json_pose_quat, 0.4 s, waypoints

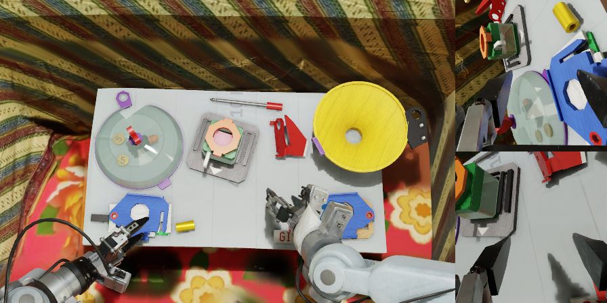R 369 -102 85, 58 29 -76, -11 -90 -42, 62. L 275 189 84, 64 -59 -49, -43 24 -87, 62. Camera 117 -5 1316, 27 2 -96, 7 -100 0
{"right": {"position": [0.369, -0.102, 0.085], "rotation": [0.191, -0.931, 0.117, -0.288], "gripper": 0.062}, "left": {"position": [0.275, 0.189, 0.084], "rotation": [0.178, -0.390, 0.768, -0.475], "gripper": 0.062}}

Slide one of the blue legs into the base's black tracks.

{"right": {"rotation": [0.192, -0.931, 0.116, -0.287], "gripper": 0.061}, "left": {"position": [0.274, 0.211, 0.073], "rotation": [0.292, -0.241, 0.867, -0.325]}}
